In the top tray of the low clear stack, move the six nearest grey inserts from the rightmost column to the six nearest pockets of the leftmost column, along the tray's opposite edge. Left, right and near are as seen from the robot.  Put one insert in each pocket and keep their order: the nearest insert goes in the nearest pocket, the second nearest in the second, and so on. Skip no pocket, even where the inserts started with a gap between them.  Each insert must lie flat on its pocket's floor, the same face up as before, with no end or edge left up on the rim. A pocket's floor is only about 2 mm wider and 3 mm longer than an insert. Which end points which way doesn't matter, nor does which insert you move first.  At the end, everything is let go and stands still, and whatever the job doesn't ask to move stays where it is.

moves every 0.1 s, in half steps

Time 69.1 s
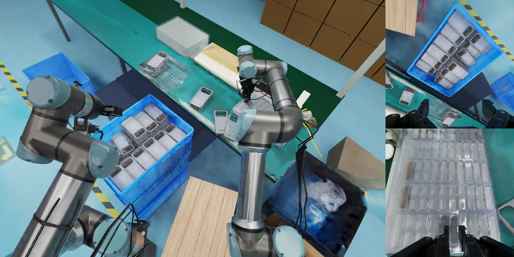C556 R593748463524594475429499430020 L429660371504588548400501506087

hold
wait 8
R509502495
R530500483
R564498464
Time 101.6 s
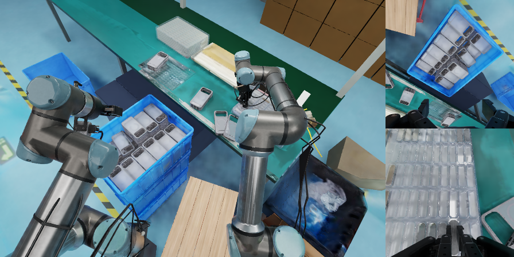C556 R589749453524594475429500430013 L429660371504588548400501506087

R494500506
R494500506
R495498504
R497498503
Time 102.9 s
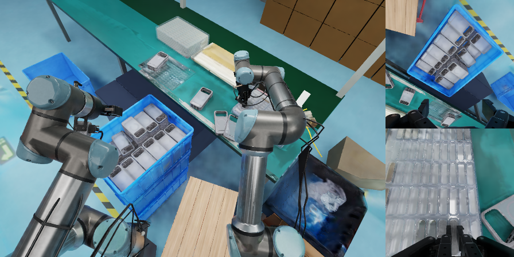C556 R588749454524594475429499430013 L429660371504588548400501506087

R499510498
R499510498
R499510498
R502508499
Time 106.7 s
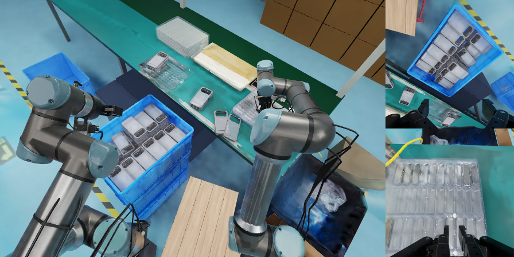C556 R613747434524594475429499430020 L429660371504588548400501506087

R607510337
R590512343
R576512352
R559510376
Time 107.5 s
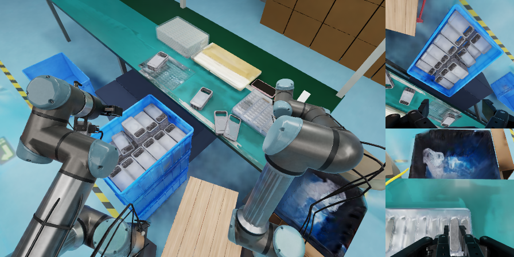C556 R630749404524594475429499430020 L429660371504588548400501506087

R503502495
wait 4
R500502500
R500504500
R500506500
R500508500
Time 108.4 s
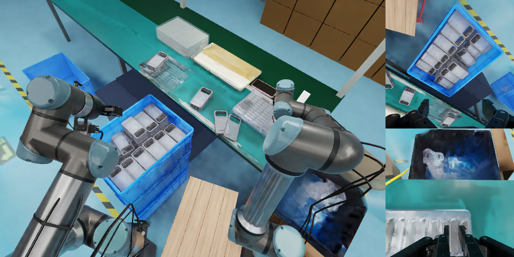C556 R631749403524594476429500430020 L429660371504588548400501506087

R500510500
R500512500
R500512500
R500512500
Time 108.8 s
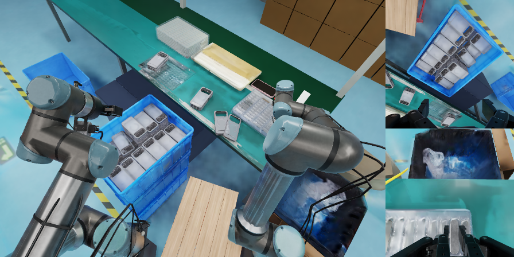C556 R631750404524594476429500430020 L429660371504588548400501506087

R500512500
R500512500
R499510498
R499510498
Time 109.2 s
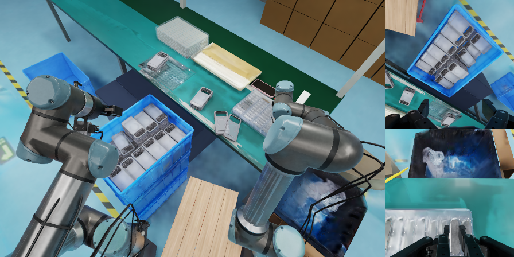C556 R631751404524594476429500430020 L429660371504588548400501506087

R499508498
R500508500
R500506500
R500504500
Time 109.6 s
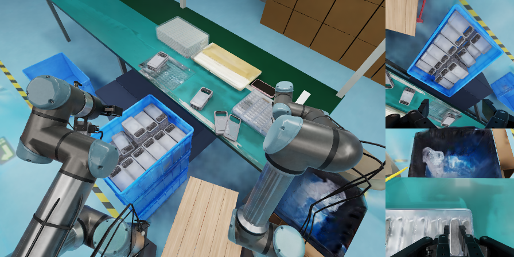C556 R631751404524594476429500430020 L429660371504588548400501506087

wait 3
R498502501500500500492
R498502501500500500492
R498500501500500500492
hold
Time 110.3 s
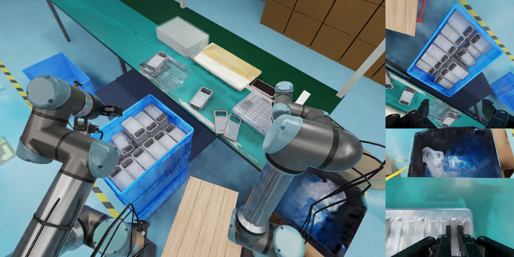C556 R631752404524594475429500430014 L429660371504588548400501506087

R500486500
R500474500
R500468500
R500468500
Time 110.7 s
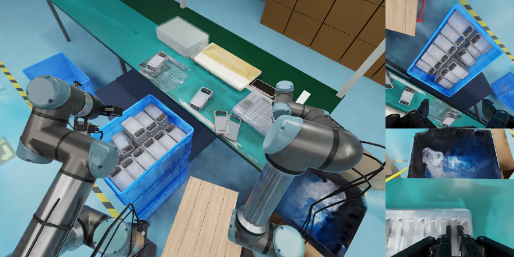C556 R631750403524594475429499430013 L429660371504588548400501506087

R501476502
R501484502
R501490502
R501492502
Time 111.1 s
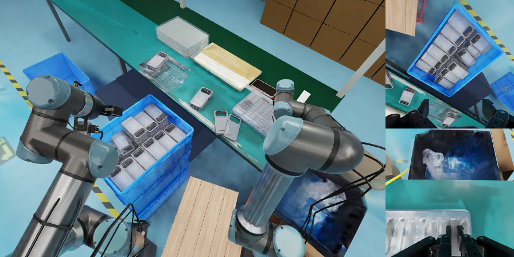C556 R631749403524594475429499430013 L429660371504588548400501506087

R501494502
R500494500
R500496500
hold
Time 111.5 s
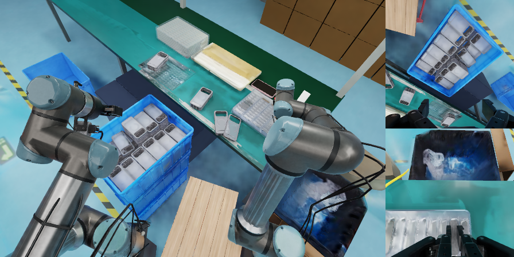C556 R631748403524594475429500430013 L429660371504588548400501506087

hold
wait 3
R490500508
R482500517
R475500525
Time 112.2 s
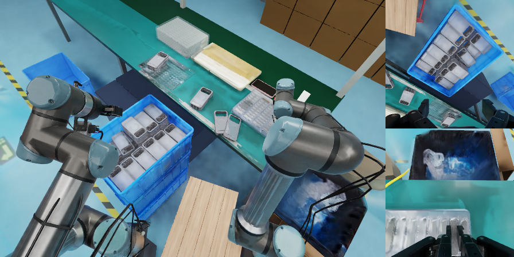C556 R630747404524594476429500430013 L429660371504588548400501506087

R472500529
R469500532
R467500532
R465500535
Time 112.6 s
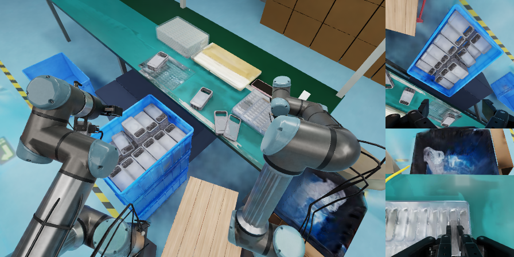C556 R627747408524594476429500430013 L429660371504588548400501506087

R463500536
R463500536
R463500536
R463500536
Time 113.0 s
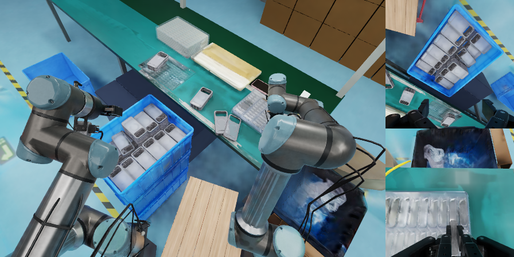C556 R623747411524594476429500430013 L429660371504588548400501506087

R470500529
R470500531
R469500532
R467500532
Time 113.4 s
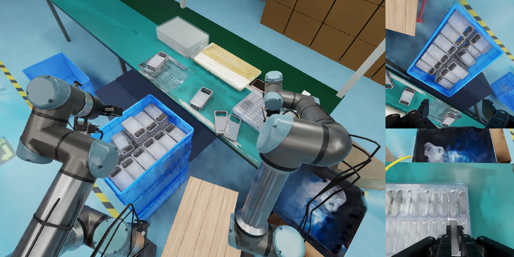C556 R619747415524594476429500430013 L429660371504588548400501506087

R465502535
R463502536
R463502536
R463502536
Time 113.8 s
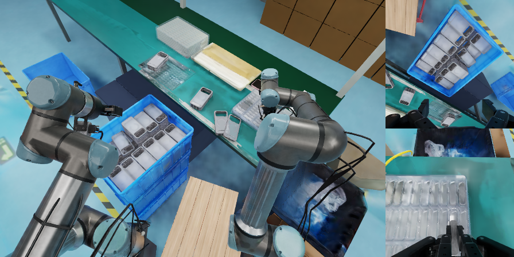C556 R615746419524594476429500430013 L429660371504588548400501506087

R470502529
R470502529
R469502532
R467502532
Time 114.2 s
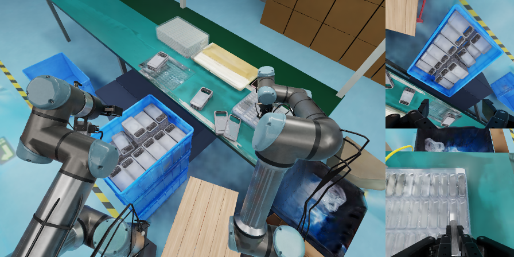C556 R611746423524594476429500430013 L429660371504588548400501506087

R463502536
R463502536
R463504536
R463504536
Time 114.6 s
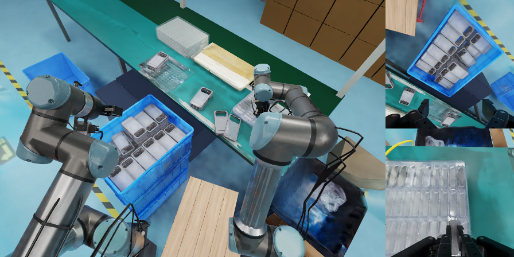C556 R607746427524594476429500430013 L429660371504588548400501506087

R470504529
R470504529
R468504530
R467504532
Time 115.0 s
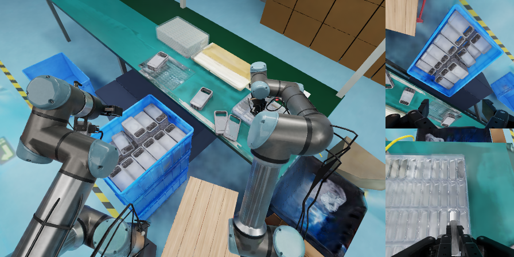C556 R604747431524594476429500430013 L429660371504588548400501506087

R465504535
R463504536
R463504536
R462504536
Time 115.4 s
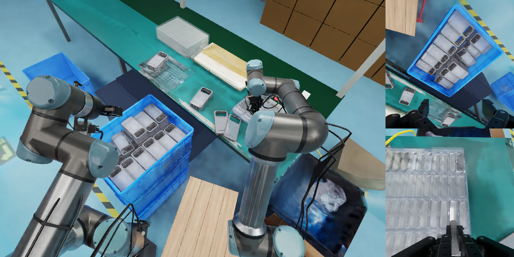C556 R600747435524594476429500430013 L429660371504588548400501506087

R468504530
R468506530
R468506530
R467506532
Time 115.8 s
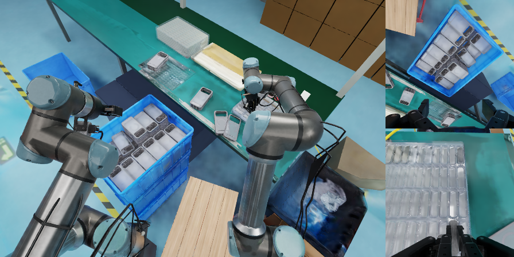C556 R597747438524594476429500430013 L429660371504588548400501506087

R467506532
R469506532
R470506529
R471506527
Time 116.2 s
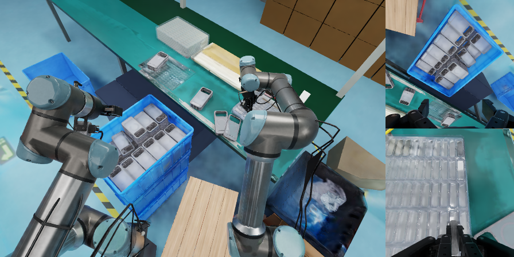C556 R593747442524594476429500430013 L429660371504588548400501506087

R472506524
R476506523
R479506520
R480506517
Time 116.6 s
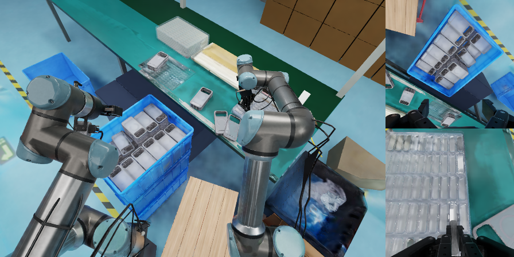C556 R590748445524594476429500430013 L429660371504588548400501506087

R482504515
R484504514
R486504513
R486504513
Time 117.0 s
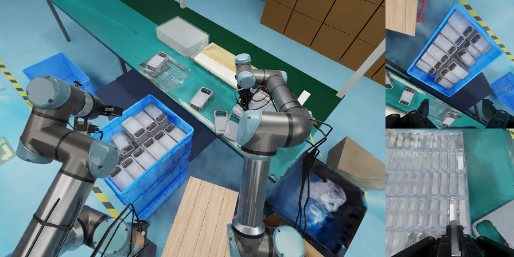C556 R588748447524594476429500430013 L429660371504588548400501506087

R487504511
R487504511
R489504510
R490506508
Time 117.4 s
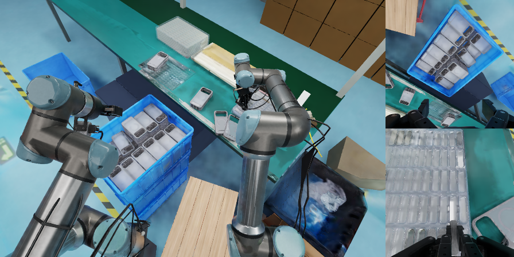C556 R587748448524594476429500430013 L429660371504588548400501506087

R490506508
R492504507
R492504507
R492504507
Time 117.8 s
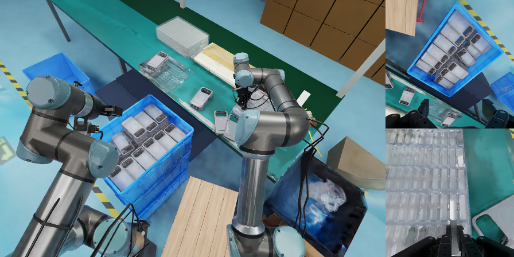C556 R586748449524594476429500430013 L429660371504588548400501506087

R492504507
R492504507
R492504507
R492504507
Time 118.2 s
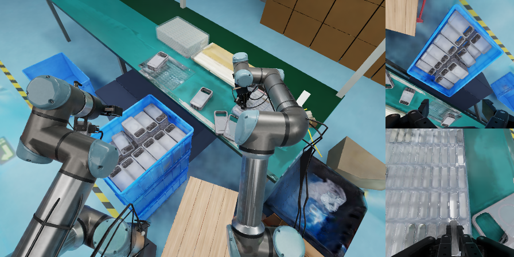C556 R585748450524594476429500430013 L429660371504588548400501506087

R491504505
R491504505
R493504504
R495504504
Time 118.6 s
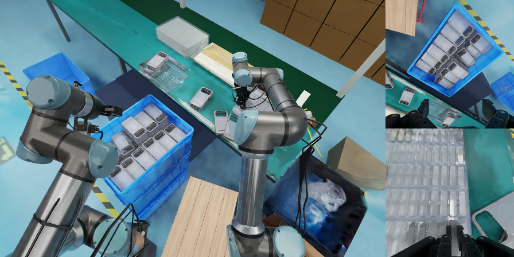C556 R585748450524594476429500430013 L429660371504588548400501506087

R494504502
R496504501
R496504501
R498504501
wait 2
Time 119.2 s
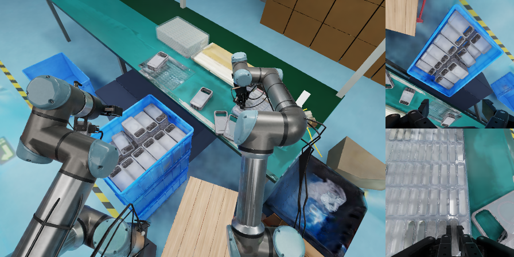C556 R584749450524594475429500430013 L429660371504588548400501506087

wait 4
R500500500
R500502500
R500504500
R500506500
R500508500
R500510500
R500510500
